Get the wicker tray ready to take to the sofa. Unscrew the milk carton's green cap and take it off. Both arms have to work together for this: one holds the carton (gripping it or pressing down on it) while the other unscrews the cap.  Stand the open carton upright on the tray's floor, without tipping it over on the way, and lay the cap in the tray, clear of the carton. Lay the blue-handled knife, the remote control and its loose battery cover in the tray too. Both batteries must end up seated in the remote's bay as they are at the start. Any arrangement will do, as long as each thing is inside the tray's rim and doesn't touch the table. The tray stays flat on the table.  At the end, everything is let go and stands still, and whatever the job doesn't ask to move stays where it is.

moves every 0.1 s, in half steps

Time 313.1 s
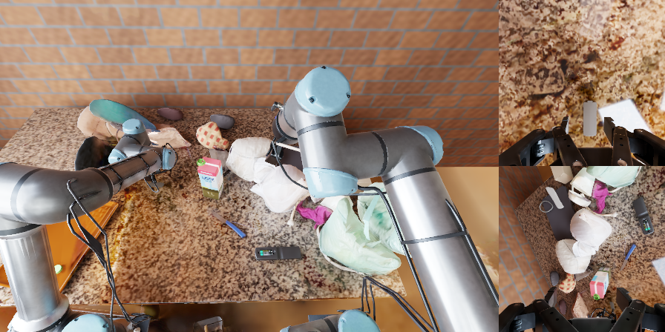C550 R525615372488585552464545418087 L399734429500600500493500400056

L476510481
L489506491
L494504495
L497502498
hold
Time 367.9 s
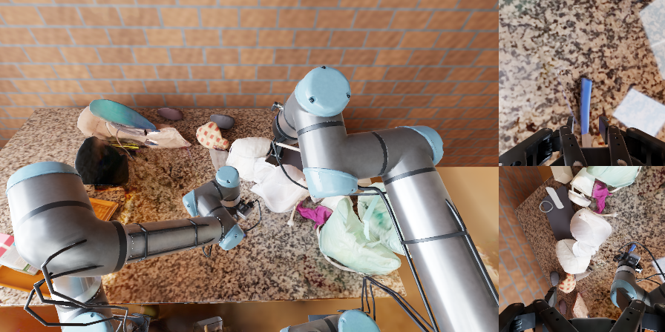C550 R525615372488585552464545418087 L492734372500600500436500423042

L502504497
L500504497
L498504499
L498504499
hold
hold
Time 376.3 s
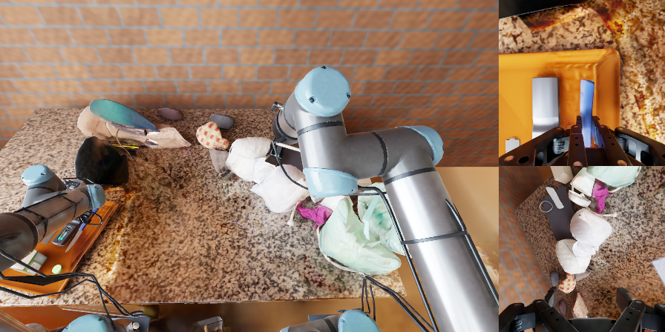C550 R525615372488585552464545418087 L342732371500600500597500475017

L489500489
L495502493
L497502495
L498502496
hold
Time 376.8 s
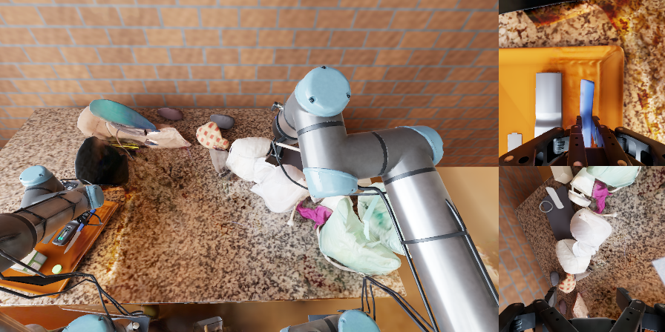C550 R525615372488585552464545418087 L340732370499600500597500477017

hold
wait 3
L502508501
L502516501
L502526501
L502532501
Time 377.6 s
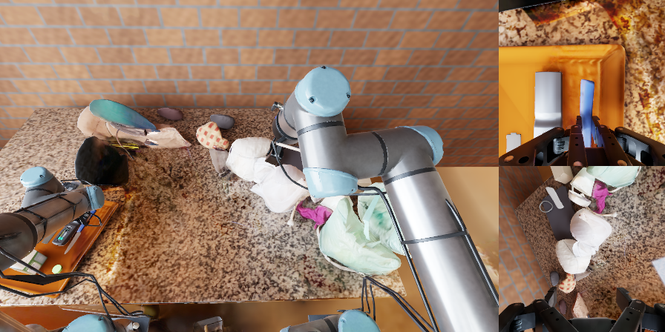C550 R525615372488585552464545418087 L340733369499600500597501477017

L502536501
L502538501
L502538501
L502538501
L500532500
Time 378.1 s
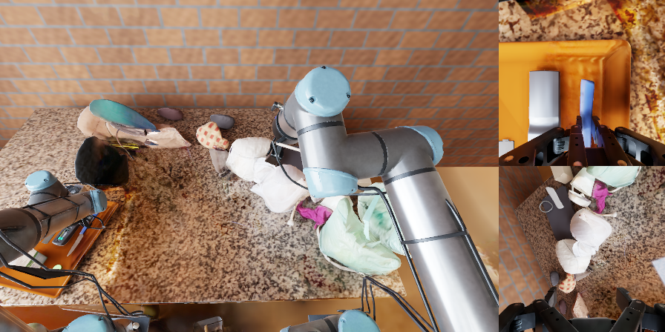C550 R525615372488585552464545418087 L340739370499600500597501477017

L500526500
L500520500
L500514500
L500510500500500500516
L500508500500500500516
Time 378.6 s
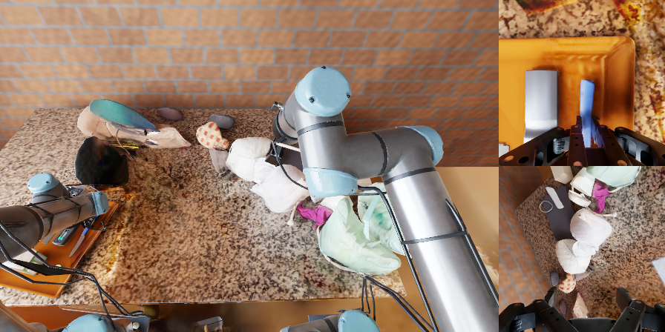C550 R525615372488585552464545418087 L340741370499600500597501477017

L500506500500500500516
L500504500500500500516
L500492500500500500516
L500480500
L500470500
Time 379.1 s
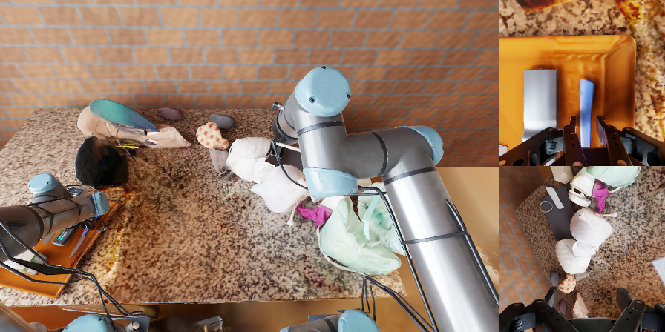C550 R525615372488585552464545418087 L340742369499600499597500477033

L500460503
L500458503501500498540
L500458503501500498540
L500460503501500498540
L500462503500500500540
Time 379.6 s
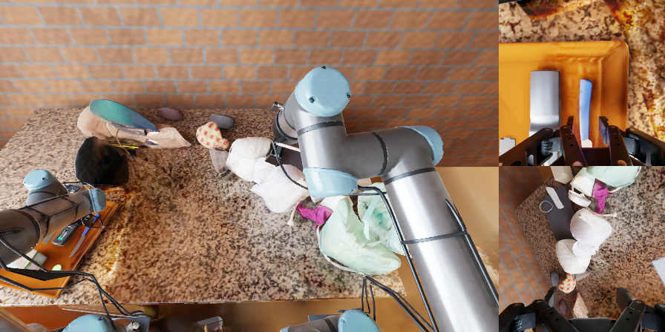C550 R525615372488585552464545418087 L341736369500600499597500477048

L499470502500500500540
L499478502500500500532
L499486502500500500519
L499490502500500500514
L499492502502500501510
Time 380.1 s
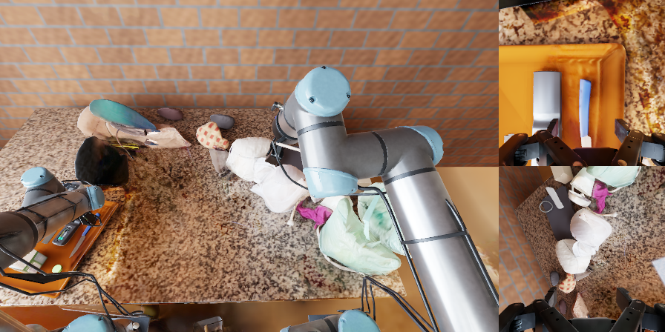C550 R525615372488585552464545418087 L341734369500600499597500477085

L499494502
L499496502
hold
hold
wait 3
L502486501
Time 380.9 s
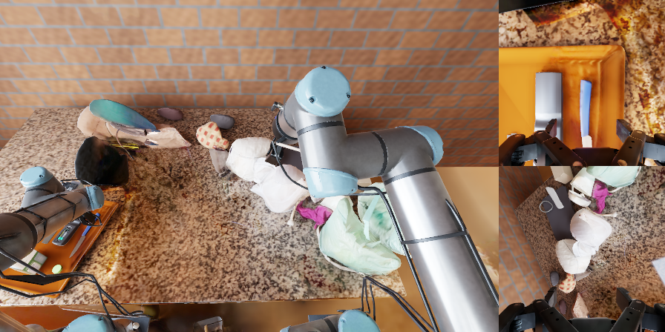C550 R525615372488585552464545418087 L340733370499600500597501477087

L499448507
L497392513
L497336513
L498298506
L501290496
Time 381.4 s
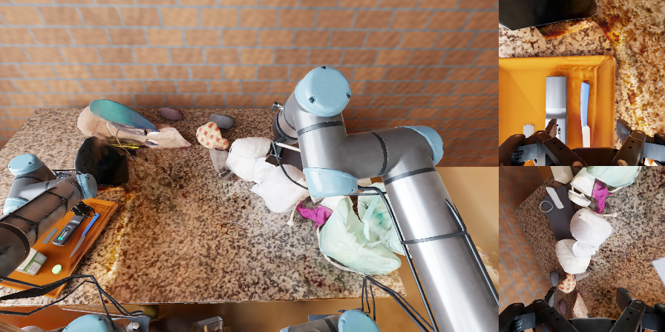C550 R525615372488585552464545418087 L340717371499600500597500477087

L504320488
L504372488
L503420490
L502456494
L500478497
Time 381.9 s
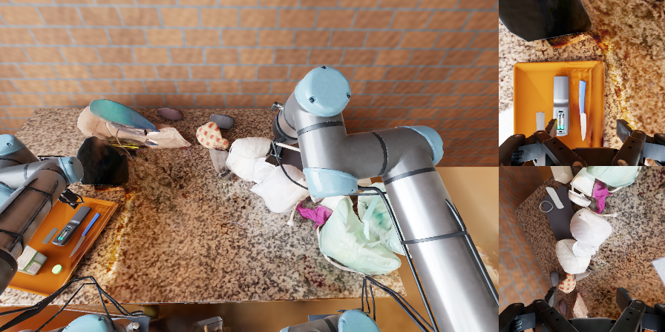C550 R525615372488585552464545418087 L341698370499600500597500477087

L500490500
hold
L499504502
L499508502
L499508502
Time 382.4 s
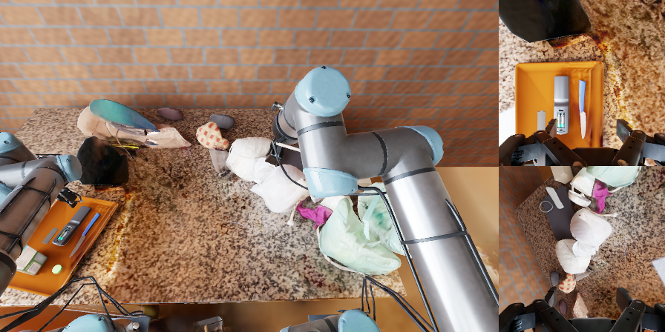C550 R525615372488585552464545418087 L341696370499600500597501477087

L499508502
L500508500
L501506498
hold
hold
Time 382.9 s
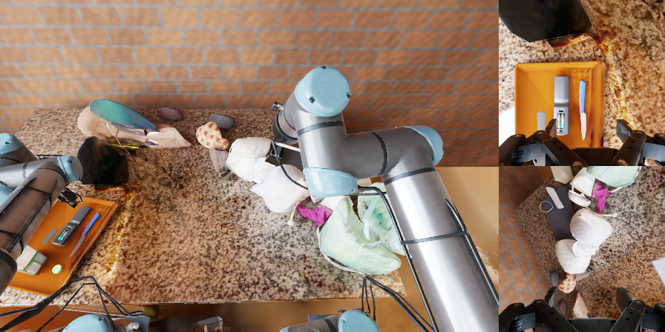C550 R525615372488585552464545418087 L340697370499600500597501477087

hold
hold
hold
hold
hold
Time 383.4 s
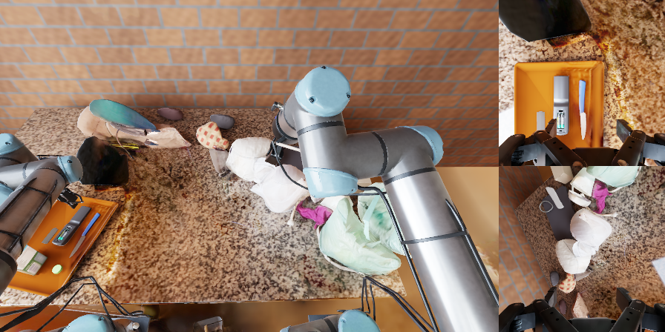C550 R525615372488585552464545418087 L341698370500600500597500477087

hold
hold
hold
hold
hold
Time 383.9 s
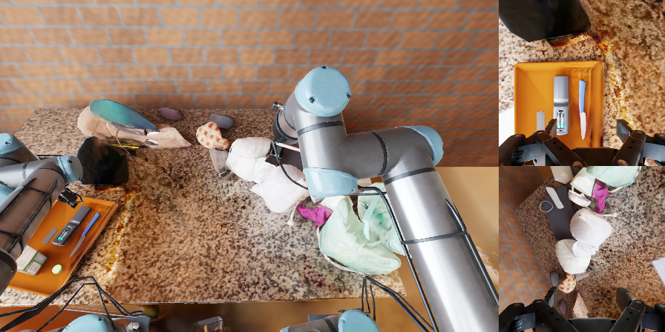C550 R525615372488585552464545418087 L341697370500600500597500477087

hold
hold
hold
hold
hold
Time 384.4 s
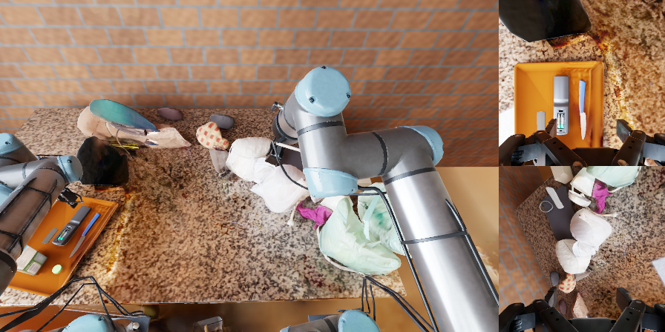C550 R525615372488585552464545418087 L341697370499600500597500477087

done
